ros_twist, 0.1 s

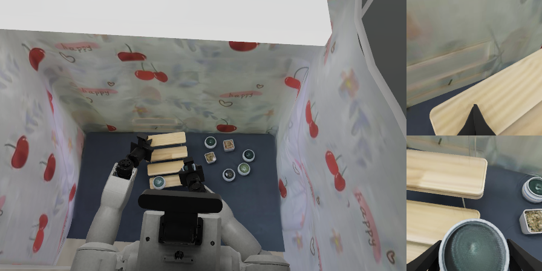R 448 31 154, 72 25 -65, 34 -94 0, 63. L 548 215 218, 82 -32 -48, -36 -93 1, 0. Camera 15 -48 1486, 41 1 -91, 6 -100 1

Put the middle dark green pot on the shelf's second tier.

right_twist: {linear: {x: 0.040, y: 0.096, z: -0.032}, angular: {x: 0.00, y: 0.00, z: 0.00}}
right_gripper: {position: 0.023}
left_twist: {linear: {x: 0.000, y: -0.006, z: 0.000}, angular: {x: 0.00, y: 0.00, z: 0.00}}
left_gripper: {position: 0.000}
